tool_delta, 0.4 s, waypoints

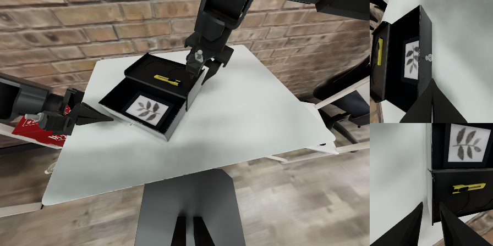R 39 201 269, -21 98 5, -88 -21 44, 33. L -221 251 159, 64 75 18, -38 51 -77, 0. Base. Camera 299, -1 87 50, 100 1 0

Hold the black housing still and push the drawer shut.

R500500501501500500501 L499501501500500500500 B500500500
